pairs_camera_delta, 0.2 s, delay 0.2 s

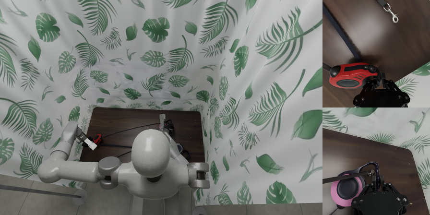R 81 146 1439, 34 -30 89, 90 -17 -40, 12. L -567 298 1354, 9 58 81, -56 70 -44, 13. Camera 1388, 2 -51 -86

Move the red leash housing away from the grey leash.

R: position x=+0 y=+0 z=+0 rotation rx=-0.1 ry=+0.0 rz=-0.1 grip=-12 | L: position x=-1 y=-24 z=-33 rotation rx=+1.7 ry=-1.0 rz=+0.5 grip=-13
